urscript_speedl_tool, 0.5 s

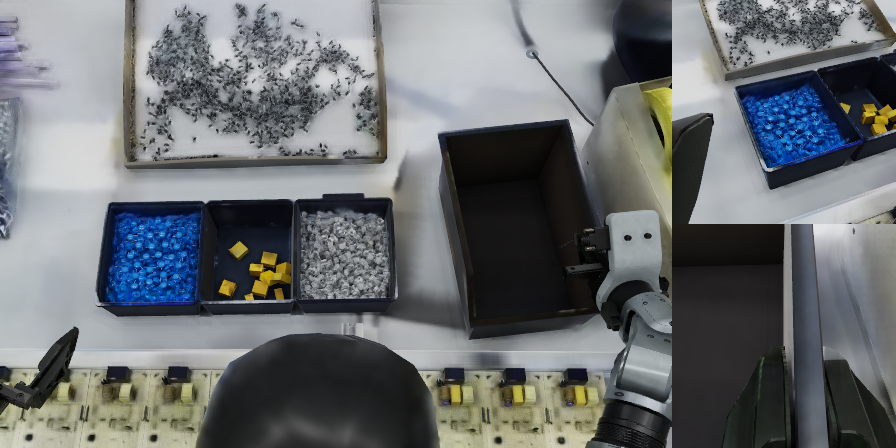R 278 794 375, -13 51 85, 99 6 11, 8. L -283 664 235, 36 28 89, 93 -5 -37, 82. Camera 882, -1 89 45, 100 1 0

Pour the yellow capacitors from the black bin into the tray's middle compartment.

speedl(in_tool([0.003, 0.000, -0.001, 0.01, 0.00, 0.01]), a=5) # right
rq_move(128) # right
speedl(in_tool([0.000, 0.000, 0.000, 0.00, 0.00, 0.00]), a=5) # left
rq_move(0) # left
